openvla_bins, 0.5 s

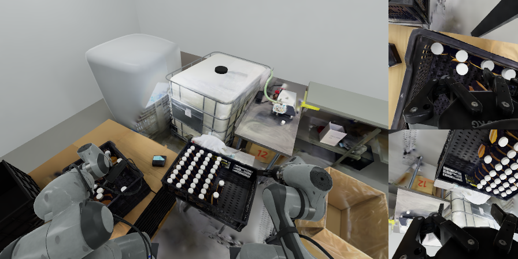R 376 224 800, -2 22 97, -100 -7 0, 87. L -461 329 967, 17 72 67, -38 68 -63, 60. Camera 1228, 3 -68 -73

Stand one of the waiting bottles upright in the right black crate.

128 128 128 128 128 128 254 122 129 128 127 128 127 174
